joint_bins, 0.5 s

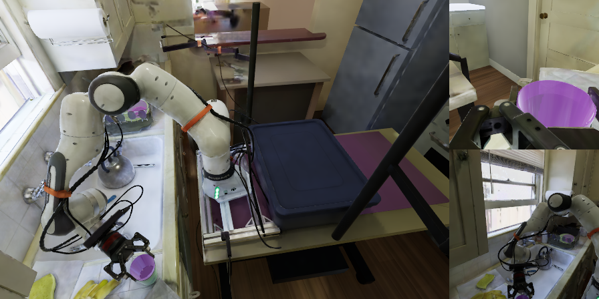R joints -7 46 26 -119 42 101 24, 270 332 100, -78 61 -15, 61 79 0, 77. Camera 49 618 865, -10 -72 -69, -99 14 0

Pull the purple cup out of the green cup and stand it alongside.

126 119 130 124 131 125 130 107
